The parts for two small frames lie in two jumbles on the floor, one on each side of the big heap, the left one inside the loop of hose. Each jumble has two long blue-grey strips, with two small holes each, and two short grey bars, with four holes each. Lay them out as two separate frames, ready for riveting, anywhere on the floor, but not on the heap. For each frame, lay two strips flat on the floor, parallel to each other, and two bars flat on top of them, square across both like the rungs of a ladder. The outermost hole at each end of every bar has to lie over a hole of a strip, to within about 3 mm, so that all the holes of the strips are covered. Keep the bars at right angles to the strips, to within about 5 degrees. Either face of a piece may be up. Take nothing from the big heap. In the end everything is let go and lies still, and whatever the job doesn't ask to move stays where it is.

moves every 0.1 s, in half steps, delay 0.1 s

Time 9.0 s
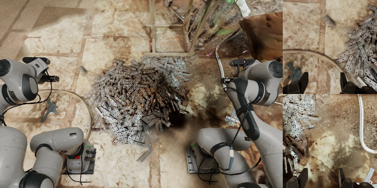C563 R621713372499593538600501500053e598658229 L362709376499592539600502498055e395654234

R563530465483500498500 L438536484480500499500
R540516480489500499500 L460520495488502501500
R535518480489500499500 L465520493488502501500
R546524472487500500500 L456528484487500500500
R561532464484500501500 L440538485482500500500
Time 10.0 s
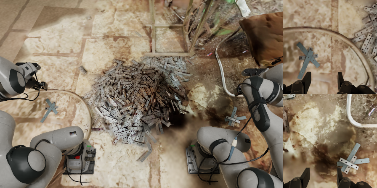C563 R646727356500599514600500499050e596650237 L337726369500599514600501497050e391641252

R533520483494500499500 L468522497493500501500
R542530475492498498500 L462532487491500500500
R556544466488500501500 L447548484488500498500
R536526483493500501500 L465530498494502499500
R532524485494500499500 L471528496495502502500
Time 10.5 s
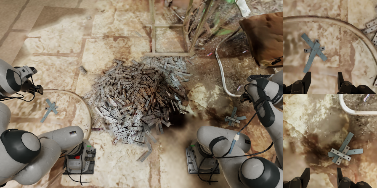C563 R655734350499600508600501499050e597646242 L328734367501600507600500497050e387636262

R539534477494500499500 L463536488495500502500
R554548469494500499500 L450552488491500500500
R535530484 L468534497
R527528487496500498500 L474526498
R529532483 L476530494500500500500
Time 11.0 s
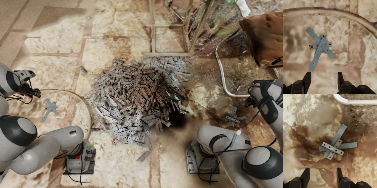C563 R664742345500600503600500500050e599643248 L320742365500600502600500497050e384634271

R534540482497500501500 L469540491497500501500
R527528487 L477532497
R519520490 L483520498
R518516491498500499500 L485516494
R513516493 L488516496
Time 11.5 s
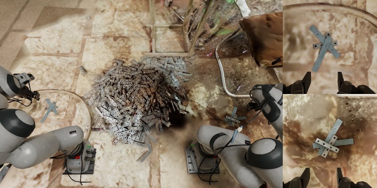C563 R670750341500600501600500499050e601640253 L314750363500600501600500497050e381633277

R512514495 L491514500498502499500
R512512495 L491514500
R512512495 L491512500
R509512496e511500501 L495512502
R509512496e511500501 L496510500
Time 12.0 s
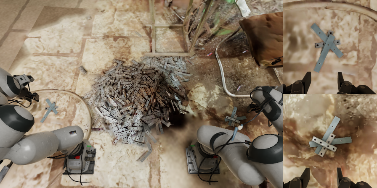C563 R673753340500600500600500500050e603639255 L312753362500600500600500497050e380632280

R505506498 L497508501
L499504502
hold
hold
hold
R499510502500484500480 L497516494500508500483
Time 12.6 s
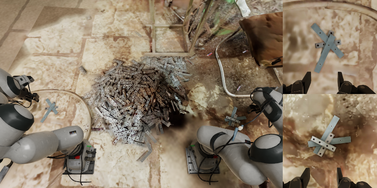C563 R673754340500600501600500500050e604640255 L312754362500600500600500497050e379632281

R499518502500468500480 L491528486500518500483
R496526503500464500483 L487540482500520500485
R499526502500462500493 L486540484499520502494
R496526503500462500500 L488544485499520502500
R498528504500464500500 L486546484500520500500
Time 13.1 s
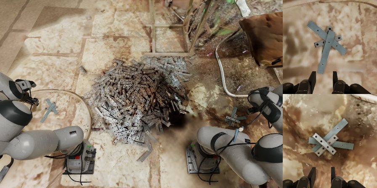C563 R672758340500600500595500530030e607640255 L309762359500600499598500480033e377632284

R498530504500464500500 L485552481500520500500
R498532504502464501500 L486554484502518501500
R498534504502464501500 L491558486502514501500
R496538503500464500500 L491556486501514498500
R496544503500464500500 L490556488500512500500
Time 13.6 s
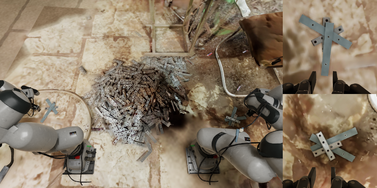C563 R672766341500600500579500561030e612639258 L306776354500600499593500464033e373633295

R495546504500464500500 L489556490500508500500
R496554503502464501500 L493558492500506500500
R497562505500464500500 L493556492501506498500
R498566504500472500500 L495540497
R500558504500482500500e529492574 L496524498
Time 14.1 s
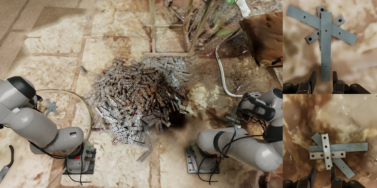C563 R671782341500600499553501585030e619637271 L303792351500600499591499458033e369636312

R498546504502488501500e522496561 L497512501
R499536502502490501500 L498512499
R499528502500492500500 L498512499
R499524502 L500510500
R499520502 L500508500
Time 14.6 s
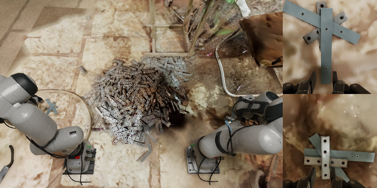C563 R670791342500600499545500589030e624636285 L303794350500600499591499458033e367638317

R500516500 L500508500
R500514500502498501500 L500508500
R501514498e523508494 L500506500
R500516500 L500506500
R499514502 L499506502
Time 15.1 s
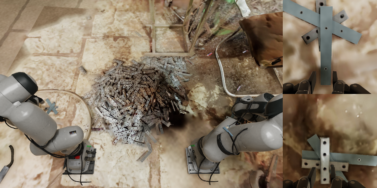C563 R670794342500600500545500589030e626637288 L303796350500600499591499458033e367639318

R499508502 L499504502
hold
hold
hold
R496504500 L504506502
R492508503 L503512504
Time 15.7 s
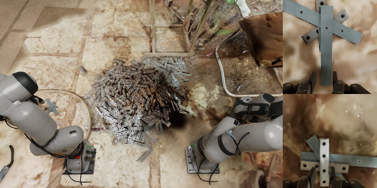C563 R670796342500600500545500589030e629638288 L303797350501600499591499458033e366640319

R488512505 L501516503500502500500
R490512506 L501516503
R491510504 L501514503
R493510505 L503514504
R493510505 L500516504
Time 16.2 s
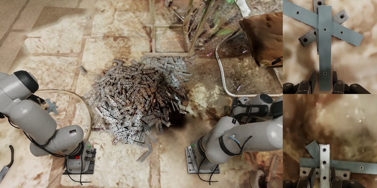C563 R667798343500600500545500589030e632639289 L303800351501600499590499457033e365641322

R493508505 L500512504
R496508503 L499510502
R499512502 L500512500
R498516504 L500516500
R499512502 L499514502
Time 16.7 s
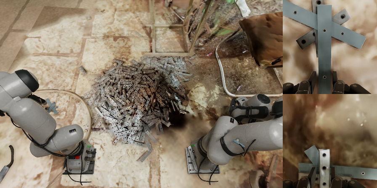C563 R666801344500600500545500589030e635641289 L303804351501600499590499457033e363643325

R499510502 L501510503
R500510500e521512490 L499510502
R501512503e522512489 L498510499
R503510499 L499508502
R503504499 L501504503
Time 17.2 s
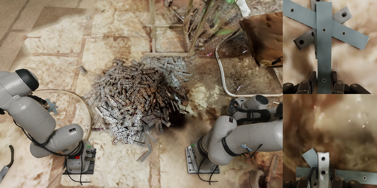C563 R665804344500600501545500589030e639643288 L303806351501600499590499457033e361645327

R500504500 L500504500
R501504498 L498506499
R503504499 L500506500
R501504503 L502506501
R500500500 L500500500
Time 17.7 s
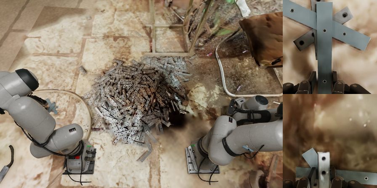C563 R666804344500600500545500589030e640644288 L303807351501600500590499457033e361645327

R500500500
hold
hold
R500500500
R500502500
R500504500
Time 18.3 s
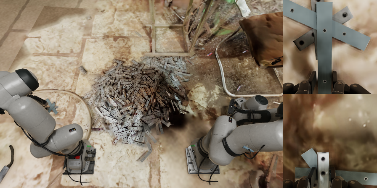C563 R666805344500600500545500589030e640644288 L303807351501600500590499457033e361645327

R500506500
R502504501
R500500500
hold
hold
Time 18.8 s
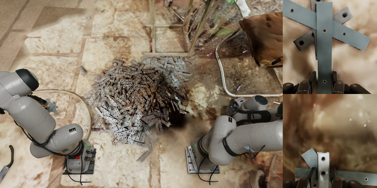C563 R665805344500600500545500589030e641644288 L303807351501600499590499457033e361645327

hold
L500498500
R500498500
R500498500500500500470 L500498500500500500467
R498498499500500500470 L500498500502500501467
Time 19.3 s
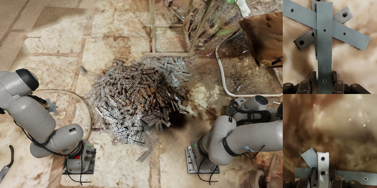C563 R666805344500600501545500589027e640644288 L303807351501600499590499457030e361645327

R498500499498500499473 L500498500502500501470
R501500498498500499480 L502498501500500500476
R501490498498500499480 L502492501500500500477
R504482497500500500480 L502486501500500500477
R514470491 L498478499
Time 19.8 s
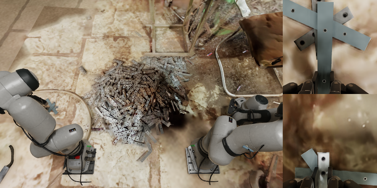C563 R666803344500600500545500589020e638643287 L303805352500600499590499457023e362644326

R521464486 L497472496500498500490
R540466480500502500490 L492468494500494500490
R551470475500504500490 L489466494500492500490
R549480478 L489472494500492500490
R552488477499502502490e514512460 L481478493497488501490
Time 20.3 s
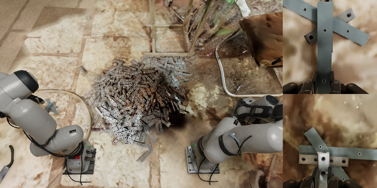C563 R677795339500600501547499589020e633640283 L300798350500600499592499462023e365641322

R554496478e527520456 L472482490497484501490
R563498474501504503490 L468482488497484501490
R561506473 L468494488497484501490
R559510477499502502490 L468506488497484501490
R558514478 L467512490497484501490
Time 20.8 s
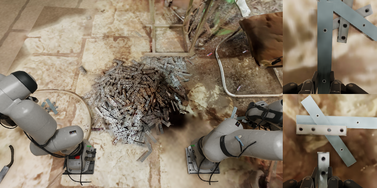C563 R692795333498600501549500587020e639645274 L292796347499600496597500477023e364642322

R557524478500502500490 L469520491498484499490
R557534478 L470530493498484499490
R536526487500502500490 L479526496498490499490
R521522495 L488522501500496500490
R512520495 L496518503502496501490
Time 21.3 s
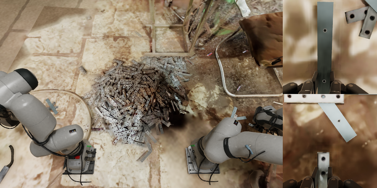C563 R702801328498600503551499586020e647652269 L286801345500600493599499487023e359647329

R512522495 L495520497
R509520500 L494520499
R504510500 L497510505
R504506502 L499508502
R504504502500502500514e505508494 L499506502
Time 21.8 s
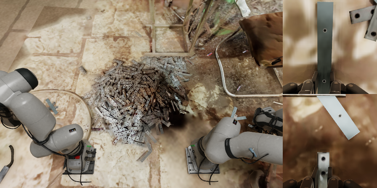C563 R704805328497600502550500586020e650654269 L286805344500600493599499489023e357649331

R504504500500502500510e506508492 L498506504
R503502499498500499510 L499504502502498501514
L499502502502498501510
R496484500498504499500 L499500502502500501510
R491468500500510500500
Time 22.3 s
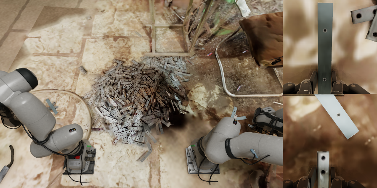C563 R704805328498600502552499585030e649654269 L285806344500600493599500490033e357649331

R479460501498522499500 L502492501
R468464501498532499500 L504484502
R464476504498536499500 L510472503503494499500
R467480503500536500500 L515466506501490498500
R469486504500536500500 L526464511500486500500
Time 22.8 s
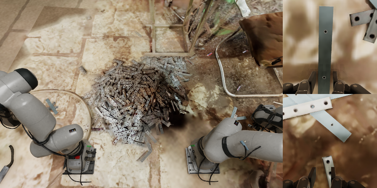C563 R698798329498600502572500570030e642647273 L286802345500600494600500492033e359647329

R469488504498536499500 L535466516502480501500
R467492503498536499500 L543472518503478499500
R469492504499538497500e474482520 L540474514503478499500
R469494504499538497500 L537478515502476501500
R468494501498536499500 L541482517502476501500
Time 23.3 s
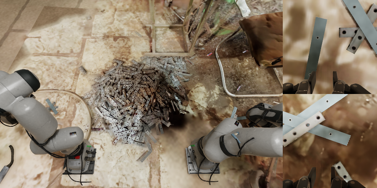C563 R689795330499600502591500540030e635641279 L295795349501600496599499512033e366642323

R467496503500536500500 L541486517502478501500
R468496506498536499500 L538486518502478501500
R469498504498536499500 L539488516502476501500
R469498504498536499500 L537490515502476501500
R469498504499536497500 L536492517504478502500
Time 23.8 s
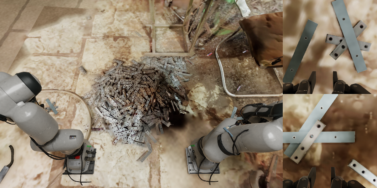C563 R681795331499600501600501507030e628638285 L305791354502600497594500534033e371638318

R467500503499536497500 L538492518504478502500
R469500504500536500500e475490523 L541492517502476501500
R471500503500534500500e478492520 L536492517502478501500
R484500501498520499500 L521496511502488501500
R484502501498518499500 L519498507502490501500
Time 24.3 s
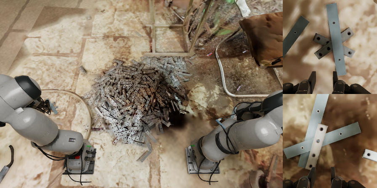C563 R672795332500600501597500474030e622635291 L315790359501600499585500553033e373636312

R485502503500522500500 L520498508502486501500
R483502502500520500500 L523496512502488501500
R487500500499514497500 L517498506502492501500
R490500502499512497500 L512500504502492501500
R489504499498514499500 L512500506502492501500
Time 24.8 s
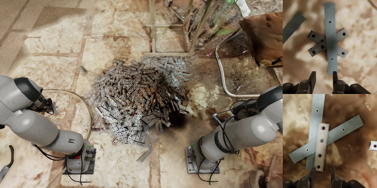C563 R669795333500600501592500460030e619634294 L319789360501600499579500561033e374635310

R486504502500516500500 L514500507502492501500
R487504504500516500500 L514500507503492499500
R488502501498514499500 L513500505
R496500500498506499500 L507500504
Re498500499 L504500505
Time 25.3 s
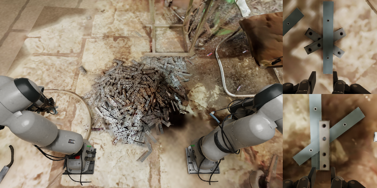C563 R666796334500600500586500448030e618634297 L321790362501600500575500566033e374635309

Re505500491
hold
hold
hold
hold
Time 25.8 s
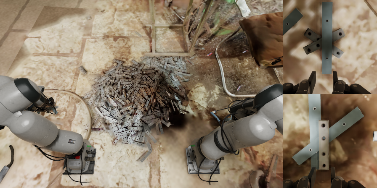C563 R666796333500600501586500448030e618634296 L322789362501600500575499566033e374635310

hold
hold
R501520503 L492524512
R502538505 L481550524
R498544508e594530463 L481554524
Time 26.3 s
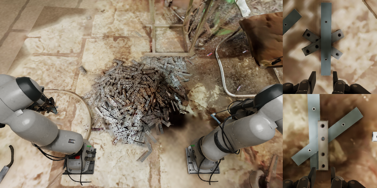C563 R667796335501600500586499448030e621635295 L320794363501600501575499566033e374637315

R496550498e592534471 L493546519499498502500
R497548492e580532485 L495534509
R498534495e553524494 L492536498
R503518499 L495530504
R504506502 L500514509
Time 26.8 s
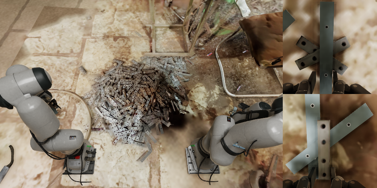C563 R666804334500600500586500448030e634640291 L319804365500600500575500566033e374644331

R496506503 L499508502
R499504502500500500471 L498508499
R500502500500500500471 L499506502
R499502502502500501473 L499502502500500500467
R499502502502500501480 L497500501500500500467
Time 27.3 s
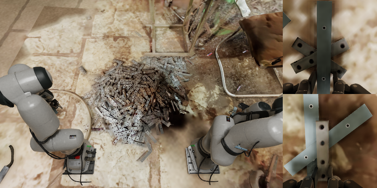C563 R666805334501600500586499448020e635641291 L319806366500600500575499566032e373645333

R500494500502502501480 L499500502500500500469
R499484497500502500480e481490488 L499500502500502500477
R502468488500506500490e453478491 L499496502500502500477
R505460478500510500490 L499494502500500500477
R514460460499520502490 L497488501
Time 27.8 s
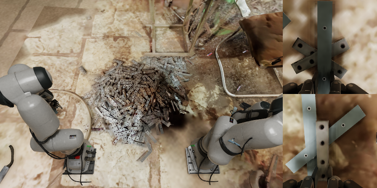C563 R668800332501600500583499444020e629638290 L318805366500600501575499566023e374645333

R519464449500530500490 L498484499
R512480463502520501490 L500488500
R516488452502528501490e486496470 L496488498498504499490
R525490434501538503490e493498456 L491486495498506499490
R533498427502544501490e500500482 L481478493500508500490
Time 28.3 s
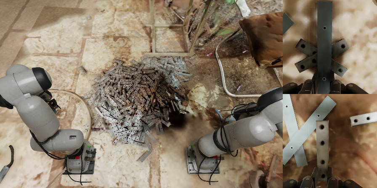C563 R671795324501600500571499429020e619634292 L318803366500600500576500565023e374643331

R532506438502536501490 L477474493500510500490
R523524456500530500490 L469478486500514500490
R528536449498534499490 L463480485498516499490
R524548445500532500490e580534420 L457482482498518499490
R516558452502526501490e588540422 L458484485498520499490
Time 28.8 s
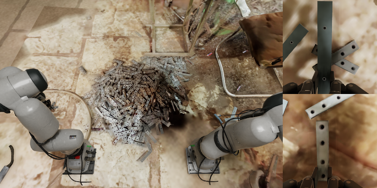C563 R679798311501600500547500412020e623636286 L308797362500600500585500553023e372641326

R509552466499516502490e571536449 L458488485501518498490
R503538481499508502490e549526471 L456490484501518498490
R502518496 L455492486500518500490
R502504501 L457494487498518499490
R500502500498500499514 L458498485498520499490
